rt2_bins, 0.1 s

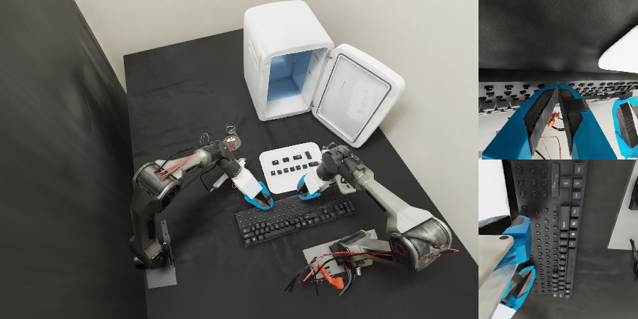R 211 -203 57, 4 3 -100, -96 -26 -5, 13. L 173 -76 31, -40 -56 -73, 64 -74 22, 0. Camera -135 26 955, 48 0 -88, -2 -100 -2

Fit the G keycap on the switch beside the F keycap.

0 112 142 128 129 128 129 239 128 128 128 128 128 128 255
